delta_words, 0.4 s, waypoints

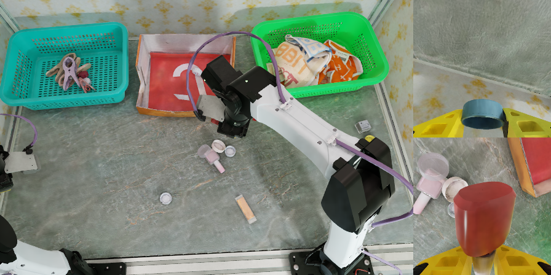R 60 721 345, -4 98 19, 30 -17 94, 17. L -538 780 219, -31 95 -7, 42 7 -90, 30. Camera 858, -1 92 39, 100 1 0

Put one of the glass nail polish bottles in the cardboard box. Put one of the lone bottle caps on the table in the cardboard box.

R left 18 up 42 away 121 tipaway 19 ccw 3 tipright 1 close 6 L right 10 up 63 away 1 tipaway 3 ccw 2 tipleft 2 close 5
